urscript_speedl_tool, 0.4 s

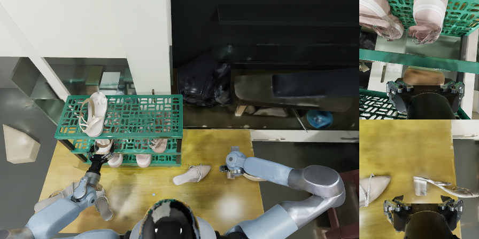R 313 1234 354, 15 98 11, 99 -15 -9, 102. L -398 1072 465, 8 16 98, -99 12 6, 100. Camera 1361, 1 87 49, 100 -1 0

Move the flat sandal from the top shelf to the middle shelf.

speedl(in_tool([0.000, 0.000, 0.000, 0.00, 0.00, 0.00]), a=5) # right
rq_move(0) # right
speedl(in_tool([-0.001, 0.000, -0.023, 0.00, 0.00, 0.00]), a=5) # left
rq_move(0) # left
